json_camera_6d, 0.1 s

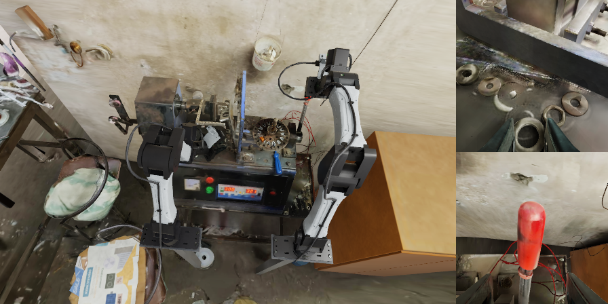R 319 -229 925, 3 -17 98, 100 8 -2, 54. L -26 -28 1074, 76 -11 64, 47 77 -42, 24. Camera 1266, 2 -48 -88
{"right": {"position": [0.319, -0.229, 0.925], "rotation": [0.077, -0.982, -0.172, 0.996, 0.082, -0.021], "gripper": 0.054}, "left": {"position": [-0.026, -0.028, 1.074], "rotation": [0.448, -0.625, -0.639, 0.473, 0.773, -0.423], "gripper": 0.024}}

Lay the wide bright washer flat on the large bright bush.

{"right": {"position": [0.319, -0.229, 0.925], "rotation": [0.077, -0.982, -0.172, 0.996, 0.081, -0.021], "gripper": 0.055}, "left": {"position": [-0.030, -0.025, 1.060], "rotation": [0.430, -0.619, -0.658, 0.473, 0.775, -0.420], "gripper": 0.019}}
